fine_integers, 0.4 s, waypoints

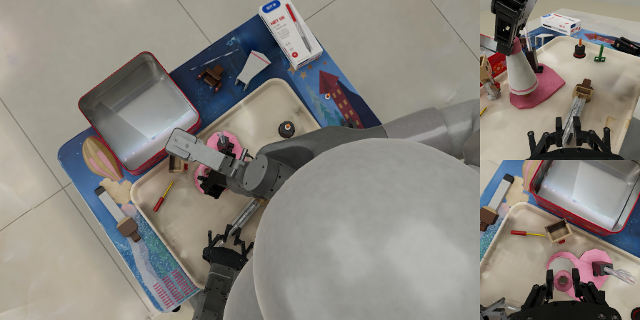R 269 31 124, 42 26 -87, 53 -85 1, 25. L 151 61 49, 59 -73 -34, -78 -63 1, 15. Camera 107 74 1241, 13 -9 -99, -59 -81 0
26918,3109,12437,-27994,-8049,-7407,2464,15056,6055,4891,20138,-9579,14077,1471

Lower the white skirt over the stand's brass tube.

26814,3207,10763,-27991,-8075,-7387,1895,15063,6068,4889,20138,-9557,14085,1400
